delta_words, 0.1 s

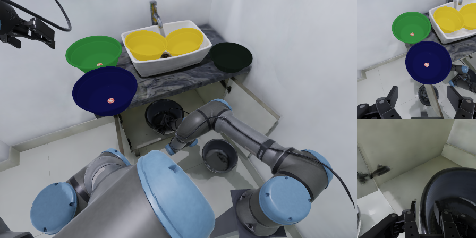R -123 1173 760, -72 61 32, 31 -12 94, 36. L -383 318 468, -3 87 49, 100 1 4, 88. Camera 1555, 2 82 58, 100 -3 0

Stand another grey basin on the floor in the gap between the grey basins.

R down 9 away 1 tipaway 0 close 1 L open 1
